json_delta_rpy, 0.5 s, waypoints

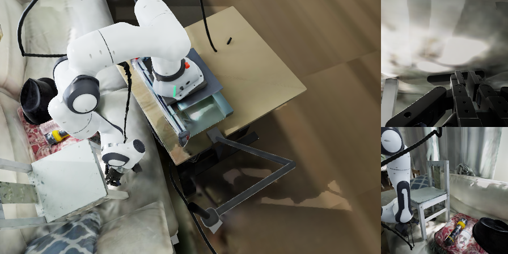R 472 141 16, 65 -5 -76, 0 100 -6, 11. Camera 243 591 1358, -20 -34 -92, -86 51 0

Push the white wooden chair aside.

{"arm": {"position": {"x": 66.4, "y": -11.6, "z": -13.3}, "rotation": {"roll": -0.6, "pitch": -11.2, "yaw": -3.6}, "grip": 0.60}}
